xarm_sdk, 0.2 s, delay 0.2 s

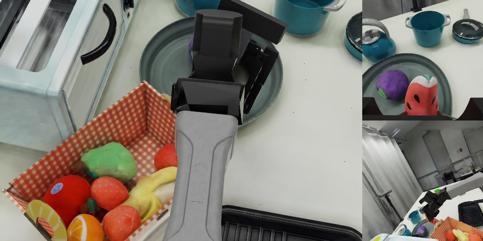R 654 10 94, 78 -21 -59, -33 -94 -10, 41. Camera 150 -1 777, 52 10 -85, 18 -98 0
arm.set_servo_cartesian([653.7, 9.9, 93.9, -170.2, -53.4, -27.4])
arm.set_gripper_position(471)

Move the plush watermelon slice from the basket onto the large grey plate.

arm.set_servo_cartesian([662.1, 11.9, 91.5, -169.4, -54.9, -28.0])
arm.set_gripper_position(0)
